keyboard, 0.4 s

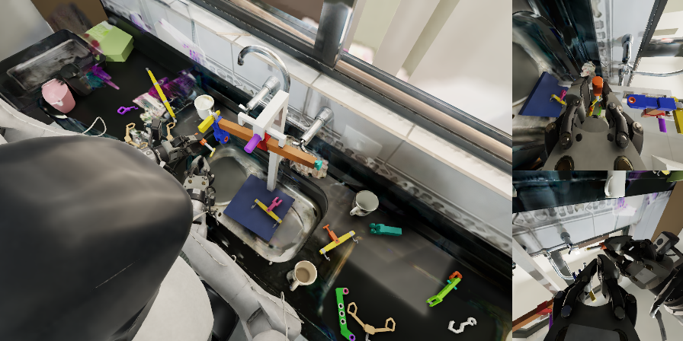R -163 773 428, 10 4 99, -99 -8 10, 0. L -183 766 496, 78 24 58, 25 -97 6, 17. Camera 931, 0 89 45, 100 0 0

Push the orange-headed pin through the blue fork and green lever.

R> r2 w1 L> a2 r9 s15 i8 l5 x17
